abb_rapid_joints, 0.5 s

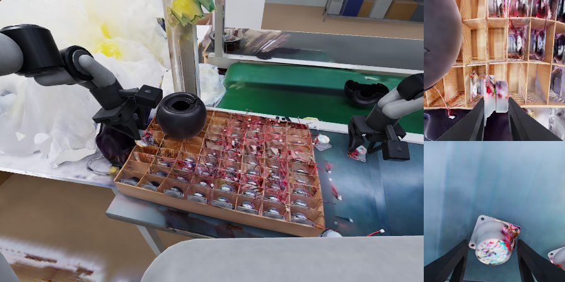R joints -45 68 -40 -90 -49 -72 -53, 445 -350 22, 0 -1 -100, 14 99 -1, 49. L joints -82 73 -82 -103 18 0 -69, 427 237 113, -7 -30 -95, -97 24 -1, 22. Torso joints 480. Base. Camera 62 60 459, 70 0 -72, -1 -100 -1
T_ROB_R: MoveAbsJ [-44.7,68.4,-39.8,-90.3,-49.3,-72.0,-53.3], vmax, fine, tool0;
T_ROB_R: g_MoveTo 48.9;
T_ROB_L: MoveAbsJ [-82.2,72.9,-81.8,-103.0,18.4,0.1,-68.9], vmax, fine, tool0;
T_ROB_L: g_MoveTo 22.1;
Set_torso [480.0];
Set_base [0.0,0.0,0.0];

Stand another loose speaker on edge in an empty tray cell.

T_ROB_R: MoveAbsJ [-44.7,68.4,-39.8,-90.3,-49.7,-72.0,-52.7], vmax, fine, tool0;
T_ROB_R: g_MoveTo 50.2;
T_ROB_L: MoveAbsJ [-81.3,72.9,-82.1,-103.1,17.6,-0.2,-67.5], vmax, fine, tool0;
T_ROB_L: g_MoveTo 9.7;
